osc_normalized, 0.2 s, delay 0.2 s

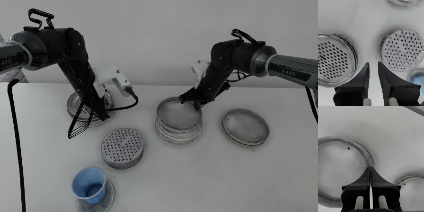R 449 -94 71, 23 11 -97, 41 -91 0, 2. L 383 197 99, 9 -13 -99, -84 -54 0, 16. Camera 23 48 496, 70 -3 -71, -1 -100 3

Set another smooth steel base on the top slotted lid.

[-0.003, 0.004, 0.001, 0.000, 0.000, 0.000, 1.00, 0.000, 0.000, 0.000, 0.000, 0.000, 0.000, 0.64]
